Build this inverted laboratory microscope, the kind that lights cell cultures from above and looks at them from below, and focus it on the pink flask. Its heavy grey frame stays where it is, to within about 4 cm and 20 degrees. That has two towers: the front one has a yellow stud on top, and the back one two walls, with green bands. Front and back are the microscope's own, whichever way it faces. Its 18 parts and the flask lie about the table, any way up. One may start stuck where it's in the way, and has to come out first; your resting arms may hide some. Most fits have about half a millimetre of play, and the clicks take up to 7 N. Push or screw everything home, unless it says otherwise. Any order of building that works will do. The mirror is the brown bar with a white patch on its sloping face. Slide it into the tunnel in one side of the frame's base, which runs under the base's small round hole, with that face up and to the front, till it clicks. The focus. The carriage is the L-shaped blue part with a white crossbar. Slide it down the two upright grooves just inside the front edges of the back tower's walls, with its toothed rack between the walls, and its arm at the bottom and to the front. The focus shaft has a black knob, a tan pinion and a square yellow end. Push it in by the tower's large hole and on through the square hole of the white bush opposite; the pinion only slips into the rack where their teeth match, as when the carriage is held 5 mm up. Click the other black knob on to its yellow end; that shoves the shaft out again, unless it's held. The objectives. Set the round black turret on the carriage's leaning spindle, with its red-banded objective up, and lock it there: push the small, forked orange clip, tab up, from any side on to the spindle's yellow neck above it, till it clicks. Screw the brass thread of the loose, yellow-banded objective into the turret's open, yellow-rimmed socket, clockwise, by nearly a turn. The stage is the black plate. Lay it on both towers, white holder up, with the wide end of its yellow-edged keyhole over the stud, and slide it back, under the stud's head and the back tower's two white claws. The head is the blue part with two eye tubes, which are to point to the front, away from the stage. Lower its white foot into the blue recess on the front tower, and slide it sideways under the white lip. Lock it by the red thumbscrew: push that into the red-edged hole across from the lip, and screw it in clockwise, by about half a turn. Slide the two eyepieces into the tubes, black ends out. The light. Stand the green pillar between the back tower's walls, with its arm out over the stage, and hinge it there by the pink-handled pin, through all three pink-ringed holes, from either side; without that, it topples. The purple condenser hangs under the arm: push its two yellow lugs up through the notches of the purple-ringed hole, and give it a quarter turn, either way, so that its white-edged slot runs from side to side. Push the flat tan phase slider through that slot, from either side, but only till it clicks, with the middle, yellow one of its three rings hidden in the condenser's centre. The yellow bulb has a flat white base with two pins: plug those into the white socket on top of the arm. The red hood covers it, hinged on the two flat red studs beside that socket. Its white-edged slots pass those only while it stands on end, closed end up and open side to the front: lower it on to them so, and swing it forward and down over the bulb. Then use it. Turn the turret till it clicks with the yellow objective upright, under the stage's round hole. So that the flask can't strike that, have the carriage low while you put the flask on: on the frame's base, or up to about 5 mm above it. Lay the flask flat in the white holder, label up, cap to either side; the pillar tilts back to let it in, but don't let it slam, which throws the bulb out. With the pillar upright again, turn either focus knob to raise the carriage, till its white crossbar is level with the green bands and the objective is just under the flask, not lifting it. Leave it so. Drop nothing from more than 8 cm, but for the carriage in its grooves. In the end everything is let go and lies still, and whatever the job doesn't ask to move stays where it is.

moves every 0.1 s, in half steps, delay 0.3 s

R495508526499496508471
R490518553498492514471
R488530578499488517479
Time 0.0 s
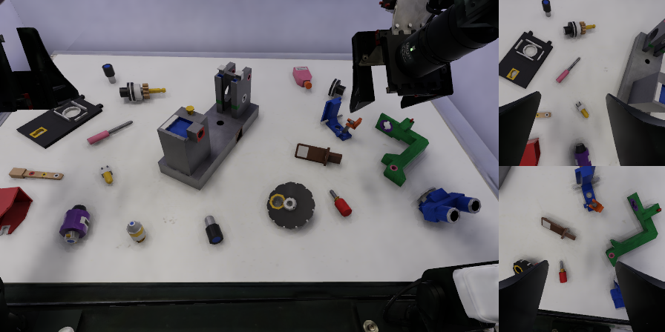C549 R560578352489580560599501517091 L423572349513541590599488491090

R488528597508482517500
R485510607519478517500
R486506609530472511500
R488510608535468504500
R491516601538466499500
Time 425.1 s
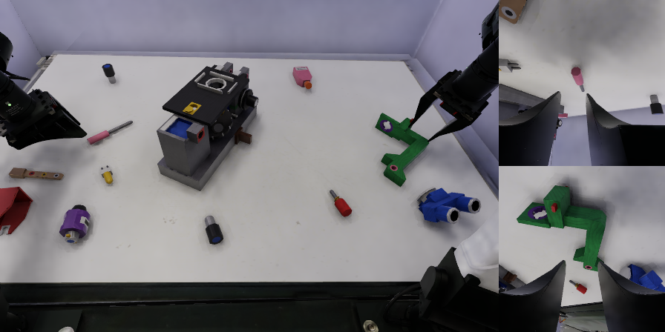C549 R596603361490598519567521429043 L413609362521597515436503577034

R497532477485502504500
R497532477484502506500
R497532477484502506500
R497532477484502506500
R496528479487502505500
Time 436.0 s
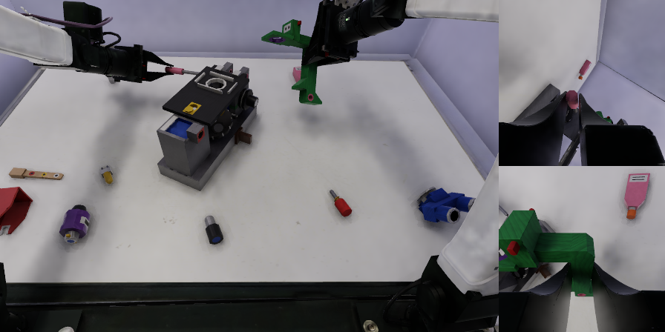C549 R536583395454561565589534531024 L456600411554551567511417555015

R441360520555470513490 L530452517531514498490
R429350517560464513490 L534452512529512499490
R436356516557468514490 L530454511529512499490
R451366514550474511490 L526458511526510500490
R467372516545482511490 L517460512524508500490
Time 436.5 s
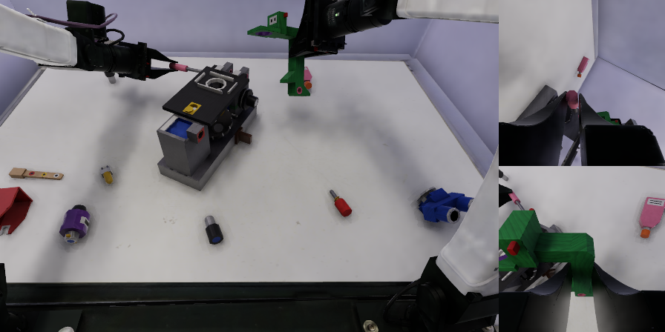C549 R528578396446553565584531545024 L458598413556547568513413548015

R455364513551476513490 L515462511522506499490
R432352512559466515490 L518462508522506499490
R437356510557468514490 L518462508522506499490
R450366509551474513490 L516464509522506499490
R470376513543482512490 L511464509520506498490
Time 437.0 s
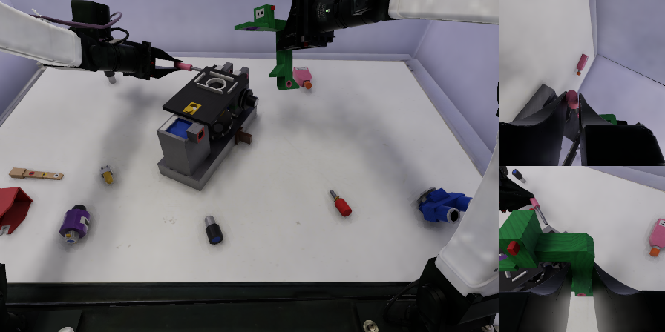C549 R521574396438546564578527556024 L461597412558545568514412546015

R458372512549476512490 L507466509520504498490
R433366508557466514490 L507466509520504500490
R423366508561460515490 L507466509520504500490
R414376507561456515490 L506470507518504499490
R428394510555462515490 L507474505515504500490
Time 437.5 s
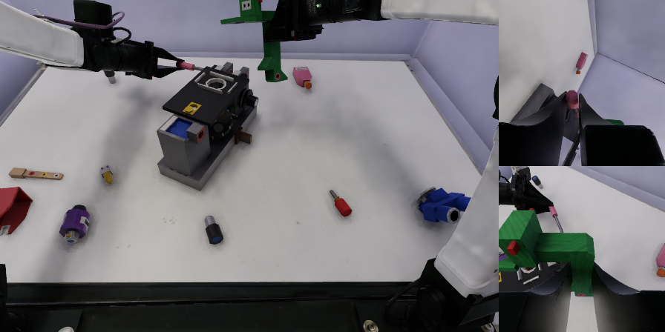C549 R513568396430537561570522568024 L463596412558544568515412544015

R444412515547468512490 L506478502512504498490
R456422516541472511490 L504484500507504499490
R462422516541474511490 L503490497
R463424515538476512490 L502494496
R463428515538476512490 L502498496
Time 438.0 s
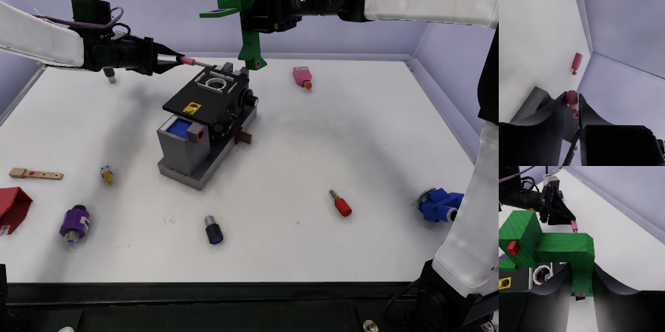C549 R501564396419526552556513581024 L463593414559539571515409538015

R464434517536476511490
R466440518535476511490
R472446514533480510490 L498496499
R479454508528484510490 L498496499
R483454504527488509490 L498496499
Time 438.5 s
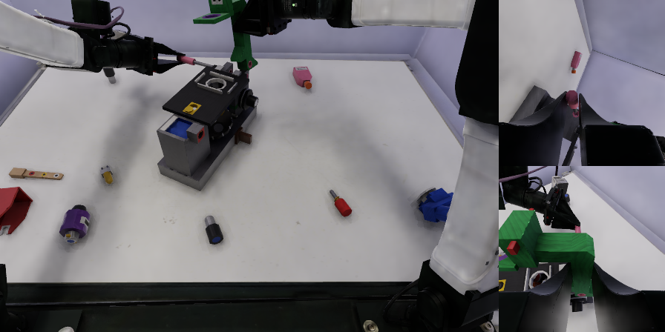C549 R497565397414522547550510586024 L463593414560538570515408537015

R485460500525490508490 L500496500
R487466499523490508490 L500496500
R488472497521490507490 L500496500
R490472498519490506490 L498496499
R491476496517492505490 L500496500
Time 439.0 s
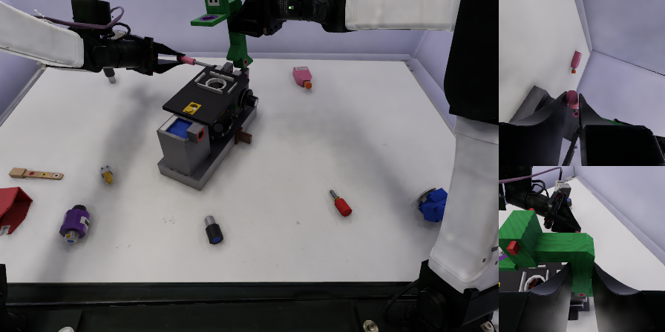C549 R495566398412518545546506588024 L463593414560538570515408537015

R491480496515492504490
R491480496515492504490
R491480496514492504490
R493480495512492503490
R493480495510492502490
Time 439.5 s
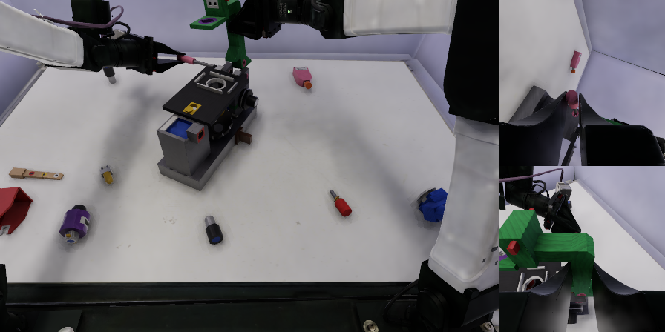C549 R495566398412515545546504589024 L463593414560538570515408537015

R493480495510492502490
R493480495510492502490
R494480498509494504490
R494480498509494504490
R497482501507496503490
R499484502507498503490
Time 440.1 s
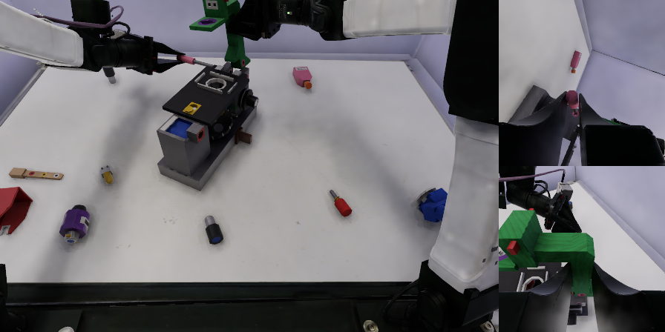C549 R494566398411515544545503589024 L463593413560538570515408537015

R498488504
R500490504
R501494503
R501498503
hold
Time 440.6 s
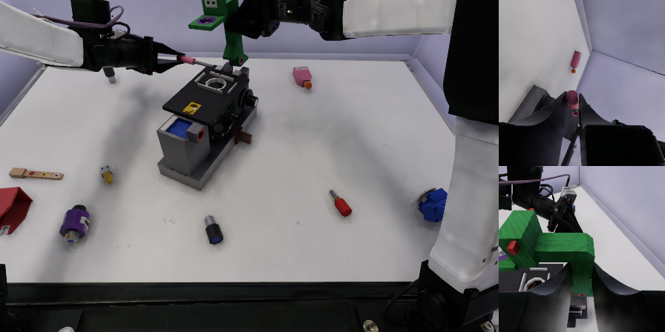C549 R494564398410512542542501591024 L463593413560538570515408537015

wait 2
R504502502
R504504500
R507506499
R508508497498500499490
R508510497
R506510496
R503512497
R503514497
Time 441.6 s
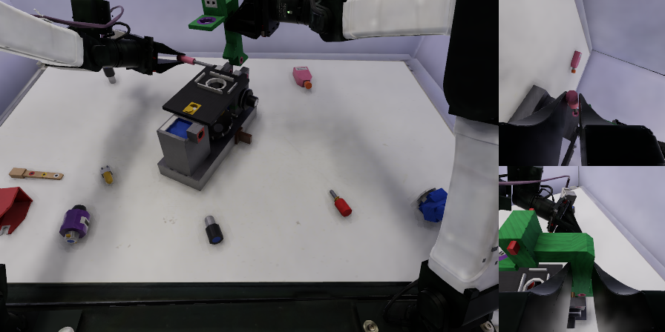C549 R494564398410512542542500591024 L463593413560538570515408537015

R503510497
R503510497
R503508499
R503506499
R500504500
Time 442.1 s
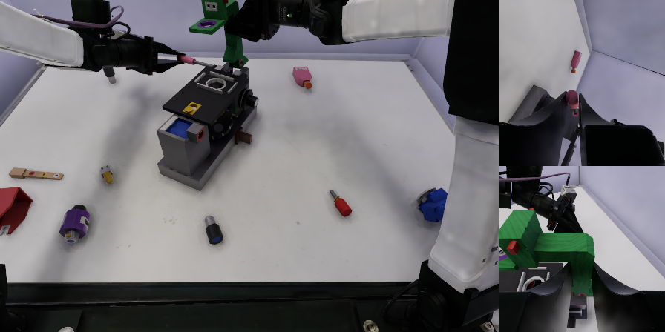C549 R494565397410512542542500591024 L463593413560538570515408537015

R496504498
R494504499
R493504501
R498508504496500498490
R498512504
R499514502497500501490
R502514501498500504490
R504514500499500506490
R507514499499500508490
R505512498501498509490
R504510495501498509490
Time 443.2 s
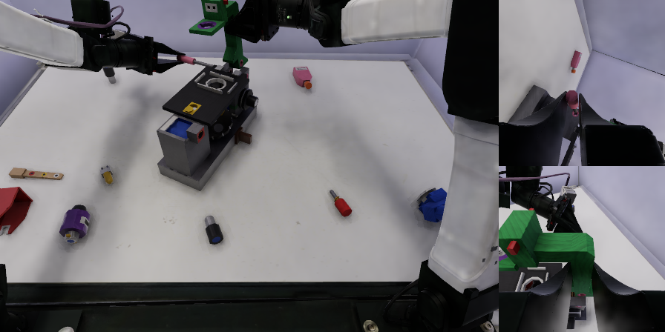C549 R494566397410510542542499591024 L463593413560538570515408537015

R503510497499498506490
R503510499
R502508501
R500508500
R500510500
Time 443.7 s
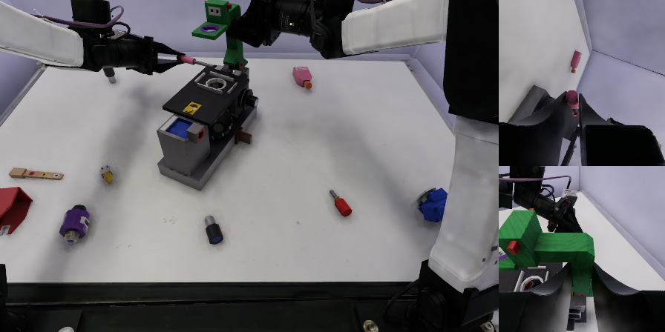C549 R494567397409506541541499591024 L463593413560538570515408537015

R500508500
R500508500
R500508500
R500508500
R502508501
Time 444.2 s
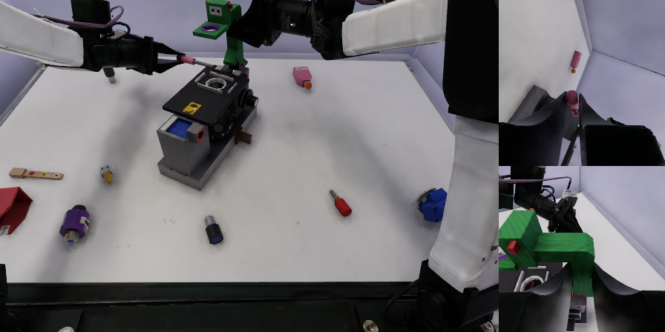C549 R495567397409505541541500591024 L463593413560538570515408537015

R502508501
R502508501
R500508500
R500508500
R502506501
R502506501
R502506501
R500506500
R500506500
R500506500
R500506500
R500506500
R500506500
R500506500
R500504500
R503506499499500502490
R503506497500500504490
R505506498502502505490
R505506498504502506490
R505504498503502508490
R505502498503500508490
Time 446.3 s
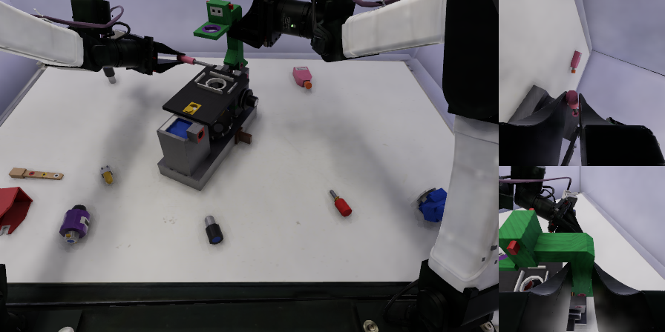C549 R495567397409504541541500591024 L463593413560538570515408537015

R503500497501500507490
R501496498504500506490
R501498498502500505490
R501500498
R501496498
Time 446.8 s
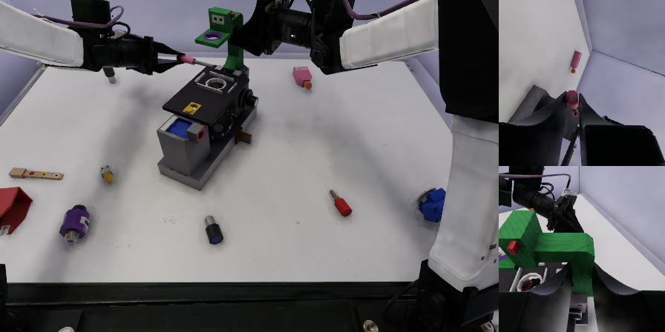C549 R495570396409502542542500591024 L463593413560538570515408537015

R501492498
R501490498
R501488498
R501490498
R501488498
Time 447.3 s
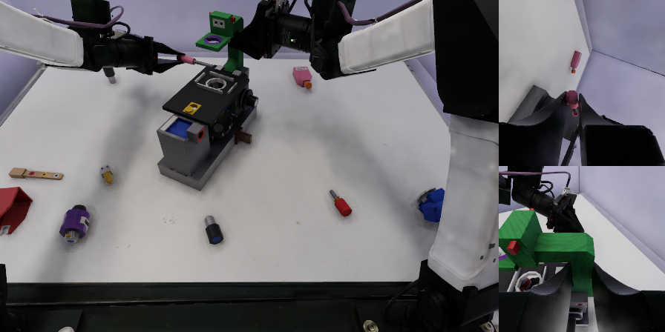C549 R495572396409501542542501591024 L463593413560538570515408537015

R501488498
R500490500
R500490500
R500488500
R500490500
R500490500
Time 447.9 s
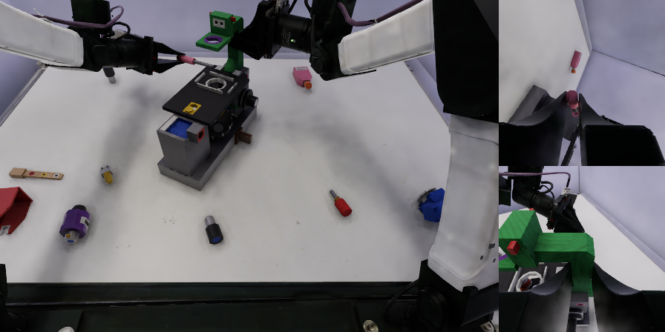C549 R495572396409501542542502591024 L463593413560538570515408537015

R500490500
R500490500
R500490500
R500490500
R500490500
R501490503
R499492502
R501492503
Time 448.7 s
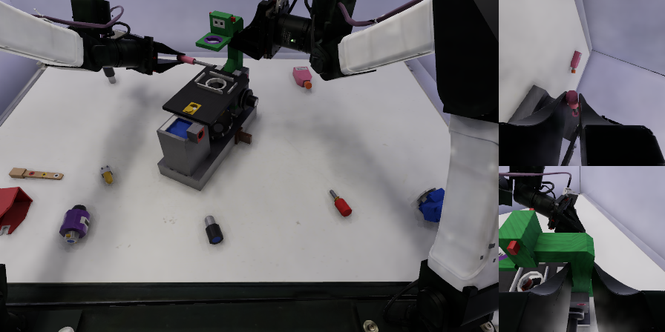C549 R495572396409500542542502591024 L463593413560538570515408537015

R501492503
R501492503
R499492502
R499494502
R499494502
R499494502 L503498499502500501490
R499494502 L508498497501502503490
R499494502 L511496496
R499494502 L514494493503504503490
R499494502 L514496493
R500494500 L512496492
R500494500 L510496491
R500494500 L508496492
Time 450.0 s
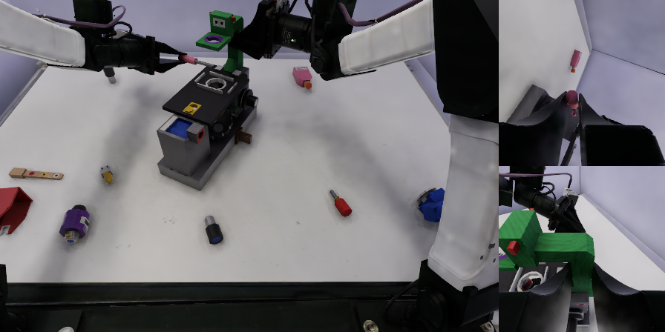C549 R495571396409500542542502591024 L465593413561538570515408537015

R500494500 L505496493
R500496500 L503496493
R500494500 L501496494
R500496500 L501496494
R500496500 L501496494
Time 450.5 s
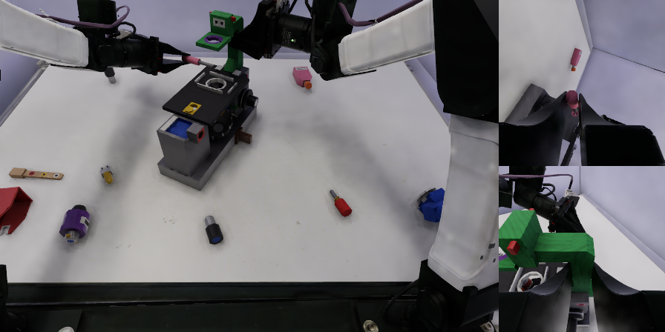C549 R495571396409500542542502591024 L467593413561538569516408537015

R500496500 L499498493
R500496500 L501498494
R500496500 L501502494
R500496500 L501510494
R500496500 L499516493
R500496500 L498518495
R500496500 L497514497
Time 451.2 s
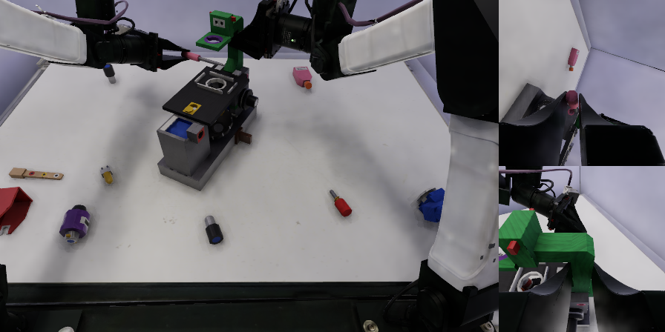C549 R495571396409500542542502591024 L467590413561537570516408534015

R500496500 L498506499
L499504502
R500496500
R500496500
R500496500
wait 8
L500504500
L500504500
L501506498
L501506498
L503506497
L505508493
L508508492
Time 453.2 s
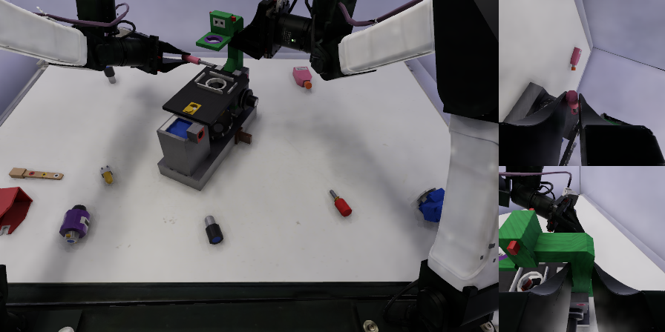C549 R495571396409500542542502591024 L467591412561538570517408535015

L510508491
L512504492
L512502492
L515502491
L516502489
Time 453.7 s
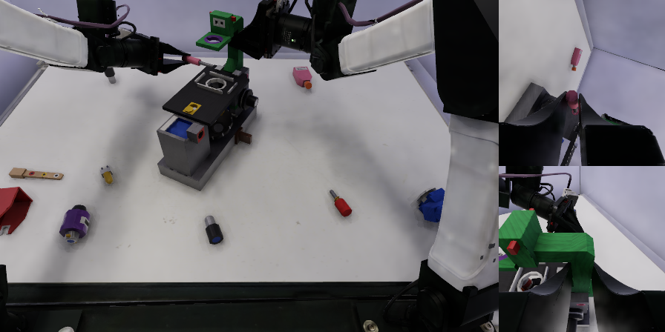C549 R495571396409500542542502591024 L467592412561538570517408535015

L518500488
L521498487
L524496484
L529496482
L533496479
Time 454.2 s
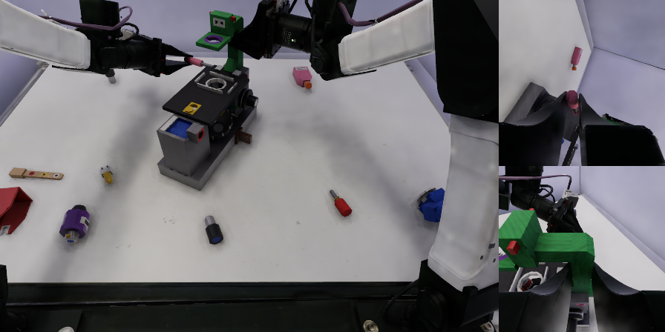C549 R495571396409500542542502591024 L468592411561538570517408535015

L500500500500500500490
L500500500
L489500504
L489500504
L489500504
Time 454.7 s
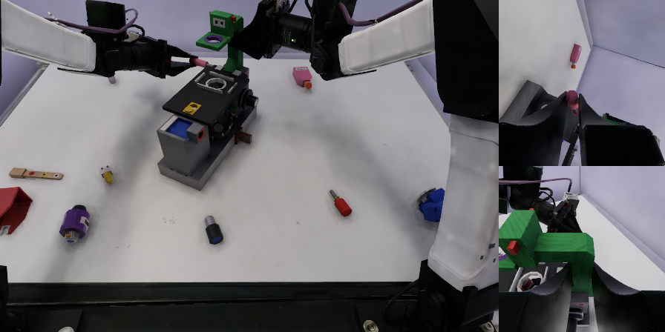C549 R495571396409500542542502591024 L472593410561537570517408535015

L495500502
L498500499
L503500497
L509500495
L511500494
L515500491
L515500491
L517500490
L522498485498500499490
L525498482
L526496481496502498490
L527496477497504497490
L531494474495506496490
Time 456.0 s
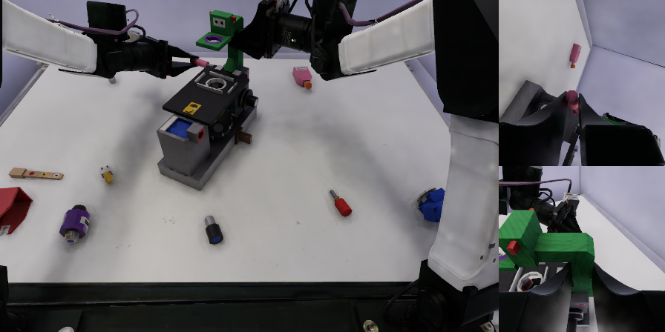C549 R495571396409500542542501591024 L472593410561536570516407534015

L534494471495508496490
L537492470495508496490
L539492469495508496490
L539490469497508497490
L539490471497510497490
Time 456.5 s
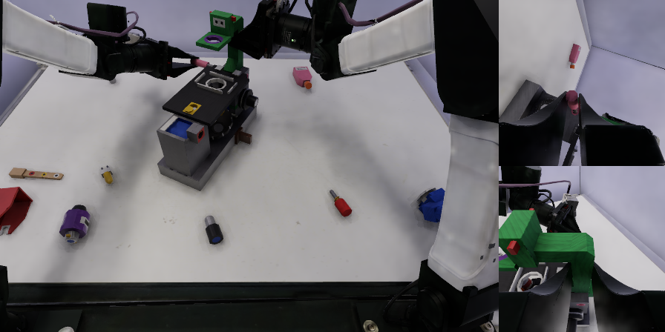C549 R495571396409500542542501591024 L472593410561536570515407535015

L539490471497510497490
L541490472497510497490
L541490472497510497490
L541490472497510497490
L538490473497512497490
L500500500500500500490
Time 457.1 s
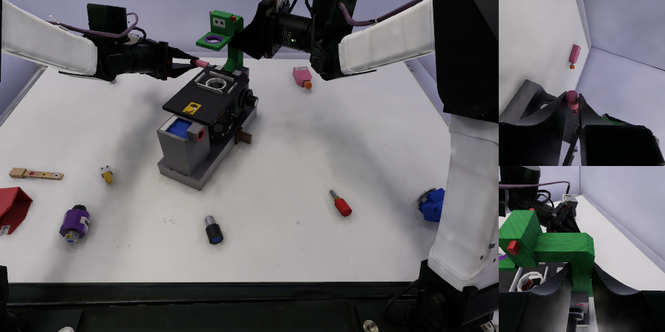C549 R495571396409500542542501591024 L472593410560537571514408536015

hold
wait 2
R500502500502500501514
R500506500502500501507
R500506500502500501506
R501520498494500498500
